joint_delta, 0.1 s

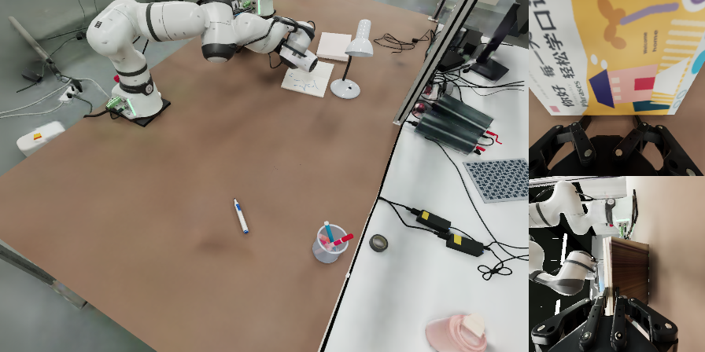R joints 20 79 45 -68 33 91 -34, 212 98 126, -95 33 -1, 1 -2 -100, 20. L joints -58 18 -23 -152 88 154 -144, 75 144 2, 36 -13 -92, -34 -94 0, 88. Camera 861 -1163 862, -24 54 -80, 88 47 6

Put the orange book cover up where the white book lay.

R502517502516500483495499 L497483497498493486499501
